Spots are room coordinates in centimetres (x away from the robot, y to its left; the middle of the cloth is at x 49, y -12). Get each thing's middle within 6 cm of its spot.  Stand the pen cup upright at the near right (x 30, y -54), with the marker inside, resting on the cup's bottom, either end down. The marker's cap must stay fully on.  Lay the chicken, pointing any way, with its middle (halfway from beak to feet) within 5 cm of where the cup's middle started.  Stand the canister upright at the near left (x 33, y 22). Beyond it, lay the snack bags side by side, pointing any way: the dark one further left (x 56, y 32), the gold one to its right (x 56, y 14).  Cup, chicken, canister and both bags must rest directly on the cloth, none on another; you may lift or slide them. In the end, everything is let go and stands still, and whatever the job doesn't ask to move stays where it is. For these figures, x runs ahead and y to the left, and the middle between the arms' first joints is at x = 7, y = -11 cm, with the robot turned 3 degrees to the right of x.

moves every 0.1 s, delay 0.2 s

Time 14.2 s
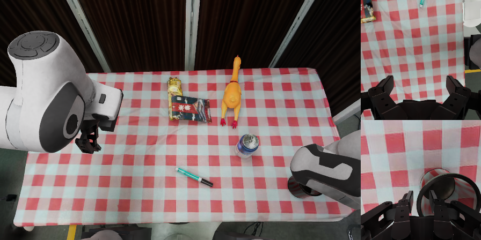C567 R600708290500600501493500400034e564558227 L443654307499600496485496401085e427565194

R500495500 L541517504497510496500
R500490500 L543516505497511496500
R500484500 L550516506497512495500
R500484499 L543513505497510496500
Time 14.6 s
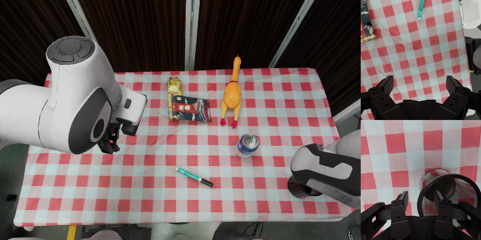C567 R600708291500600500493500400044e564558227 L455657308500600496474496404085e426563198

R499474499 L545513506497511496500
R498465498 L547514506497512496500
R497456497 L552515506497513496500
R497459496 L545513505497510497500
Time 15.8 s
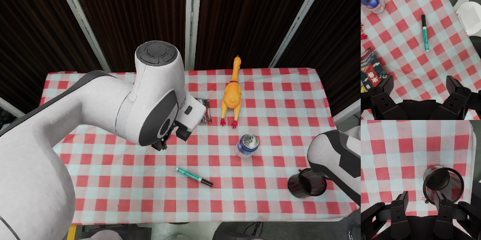C567 R600690293498600500495500400044e557558208 L489666310503600492445495417085e431558219

R501483491499502498500 L547515503496510496500
R501487490499502498500 L549516504496511496500
R501489490499503498500 L553517505496512495500
R501490490499503497500 L546515504496510496500
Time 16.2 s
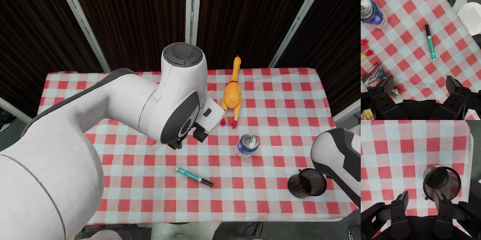C567 R600686293498600500495500400044e556559205 L500669310504599491436496423085e435557227

R501490491500503497500 L547516504496510496500
R501490491500502497500 L549516504496511496500
R501490491500502498500 L553517504497513496500
R501490491500502498500 L545515503497510496500
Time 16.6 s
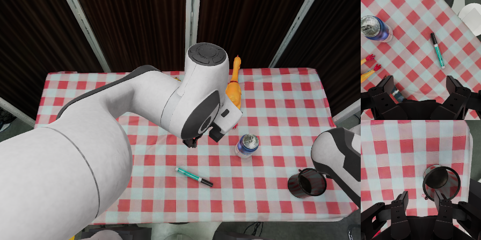C567 R600686293498600500495500400044e556559205 L512672311505599489429496430085e440558235

R501490491500502498500 L547516503497511496500
R501490491500502498500 L548517504497511497500
R501490491500502498500 L552517505497513497500
R501491492500502497500 L544515505498511497500
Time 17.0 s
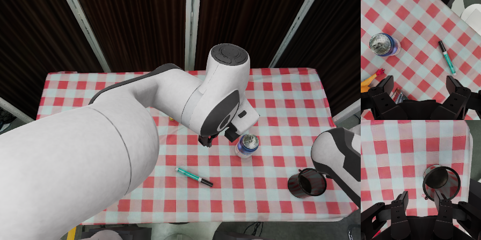C567 R600686293498600500495500400044e556559204 L524675311507599486422497438085e445560243

R500492494 L543517506498511498500
R498496496 L539517507499510498500
R497500496 L537516507500510499500
R497502497 L534514507500510499500
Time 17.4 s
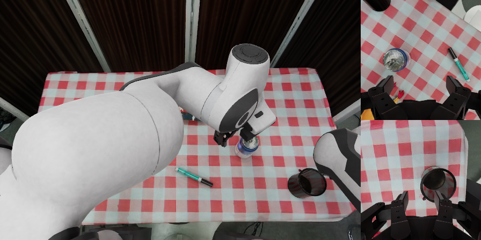C567 R601683291500600500493500400044e554559202 L536678311509598483416498446085e451563251

R497502497 L530513506500509500500
R497502497 L521511505500507500500
R498502498 L517510505500506501500
R498502498 L514509504500505501500
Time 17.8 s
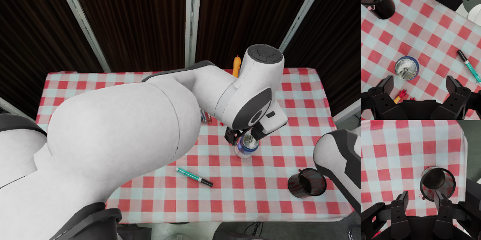C567 R601683291500600500493500400044e554560201 L545681312510598482412500452085e455566256

R498501498 L513508504500505501500
R498501498 L513508503500505501500
R498501498 L513508502500506501500
R498501498e503501495 L513508502500506501500
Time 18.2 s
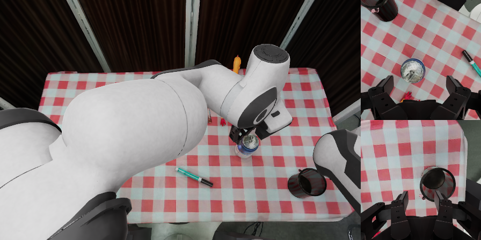C567 R601683291500600500493500400044e554560201 L548682313510598481411500454085e457568259

R498501498e503501495 L512508502500505501500
R497501498 L509507502500504502500
R496501499 L506507502500504502500
R496501500 L504506501500503502500
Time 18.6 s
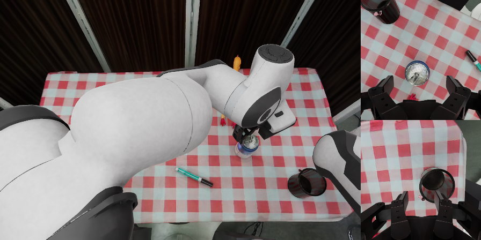C567 R602683291501600499493499400044e554560201 L551682313511598481410501457085e458569260

R496501500 L503506501500503502500
R496501500 L503505501500503502500
R496501500 L503505501500503502500
R496501500 L502505501500503502500
R495501500 L502505500500503502500
R496501501 L502506500500503502500
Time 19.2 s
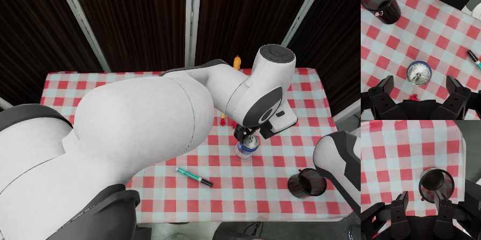C567 R602683290501600499493499400044e554560201 L552682313511598481410501457085e459570261

R497500501 L502506500500503502500
L502506500500503502500
L502506500500503502500
L502506500500503502500
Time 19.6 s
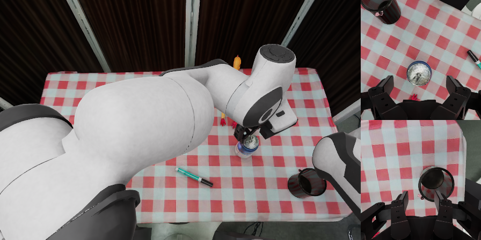C567 R601684290500600500493500400044e554560200 L552682313511598481410501457085e459570261

L502505500500502502500
L502503501
L502501501
hold
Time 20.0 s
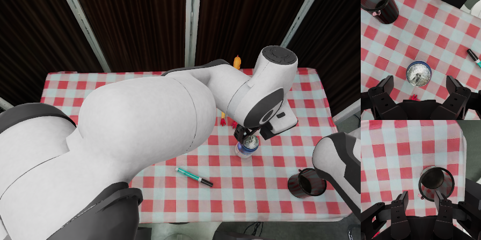C567 R600683290500600500493500400044e554560200 L552684313509598481409500459085e459570261

hold
hold
hold
hold
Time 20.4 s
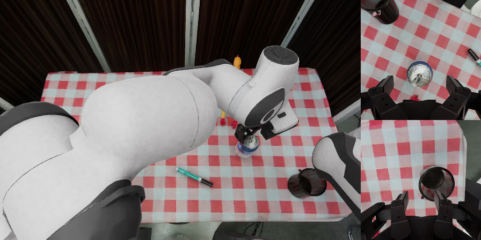C567 R600684290500600500493500400044e554560200 L553684313509598481409500459085e460571262

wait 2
L500511500
L500523500
L501537501
L502548502
L502539502
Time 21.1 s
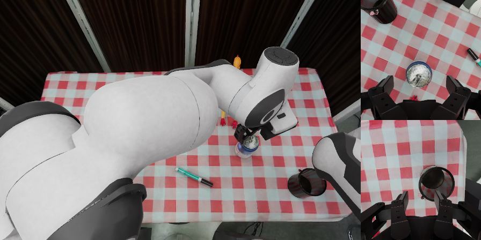C567 R600684290500600500493500400044e554560200 L552686313507598480408499460085e461572263

L501535502
L500528502
L500525503
L500524503
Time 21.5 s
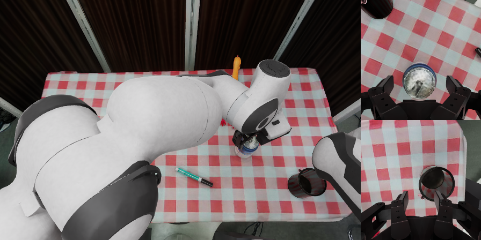C567 R600683291500600500493500400044e554560200 L553698313507597479408498460085e464576268

L499518503
L499512503
L499505503
L499501503
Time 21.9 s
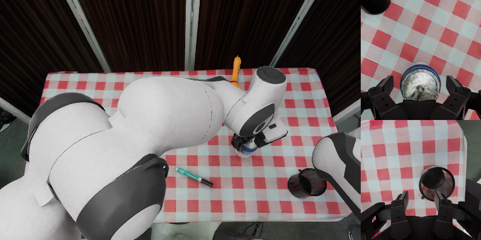C567 R600683291500600500493500400044e554560200 L553704313507597479408498460085e466578270

L499500503503499499460
L499500503503499499460
L499500503502499499460
L499500503502498499460
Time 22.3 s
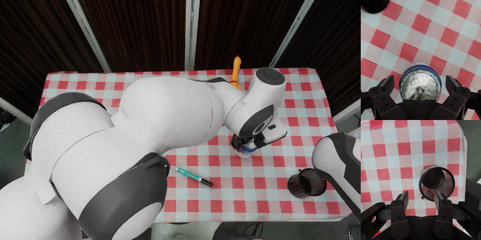C567 R600683291500600500493500400044e554560200 L553705313507597479408498461076e466579271

L498501503502498499460
L498501503502498499460
L498501503502498499460
L499501502
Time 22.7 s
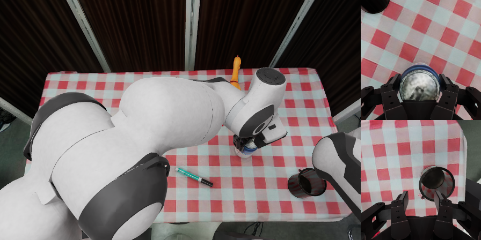C567 R600683291500600500493500400044e554560200 L553705313507598479408498461061e466579271

L499501502
L498501501
L498501501
L498489501
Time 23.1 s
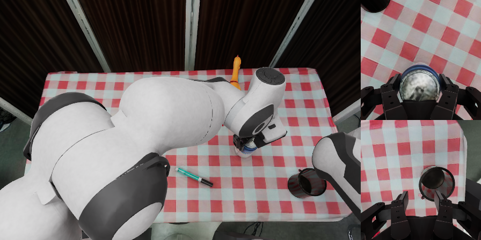C567 R600683291500600500493500400044e554560200 L553705313507598479408498460061e466579270

L497477500
L482462498
L466449494
L451456490
L441469486
L437483481
